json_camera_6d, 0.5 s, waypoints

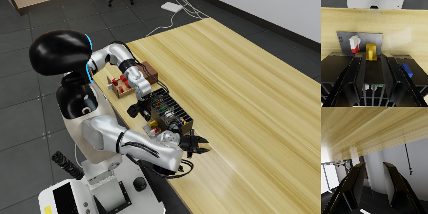R 168 143 760, 86 21 45, -3 -88 48, 27. L -61 47 886, 3 67 74, -59 -59 55, 21. Camera 790, 0 -65 -76
{"right": {"position": [0.168, 0.143, 0.760], "rotation": [-0.501, 0.428, 0.752, -0.033, -0.878, 0.478], "gripper": 0.027}, "left": {"position": [-0.061, 0.047, 0.886], "rotation": [-0.810, 0.449, -0.377, -0.586, -0.591, 0.555], "gripper": 0.021}}

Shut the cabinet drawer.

{"right": {"position": [0.168, 0.143, 0.760], "rotation": [-0.502, 0.428, 0.751, -0.034, -0.878, 0.478], "gripper": 0.028}, "left": {"position": [-0.131, -0.036, 0.972], "rotation": [-0.740, 0.666, -0.096, -0.575, -0.553, 0.603], "gripper": 0.028}}
